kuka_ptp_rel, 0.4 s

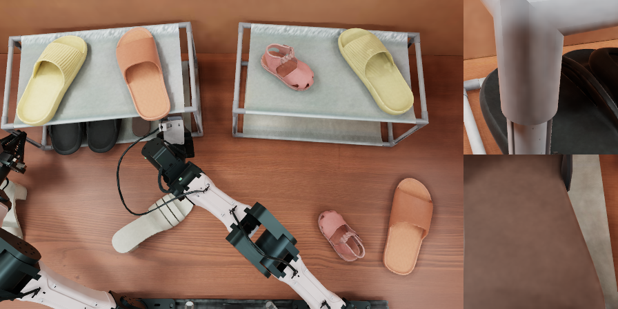R joints 50 147 111 -2 34 27, 490 172 49, 85 12 -52, 11 -99 -6, 47. L joints 51 132 82 26 70 23, 445 568 128, 94 -32 -13, -32 -95 0, 12. Camera 152 6 969, 28 0 -96, 1 -100 0

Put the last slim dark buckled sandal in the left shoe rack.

R: PTP_REL {A1 0.00, A2 0.13, A3 0.39, A4 -0.46, A5 0.09, A6 0.30}
R: GRIP(28.9)
L: GRIP(0.0)
